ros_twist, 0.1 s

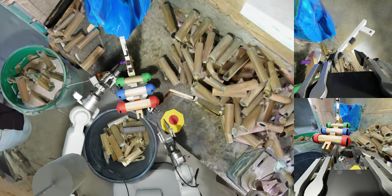R 471 -82 169, 90 35 -26, 36 -93 -1, 44. L 747 119 386, 76 -65 -1, -33 -40 86, 52. Camera 518 -3 1321, 8 0 -100, -2 -100 0

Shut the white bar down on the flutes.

right_twist: {linear: {x: 0.000, y: 0.000, z: 0.000}, angular: {x: 0.00, y: 0.00, z: 0.00}}
right_gripper: {position: 0.044}
left_twist: {linear: {x: 0.094, y: 0.018, z: 0.197}, angular: {x: 1.03, y: -0.83, z: -0.55}}
left_gripper: {position: 0.052}
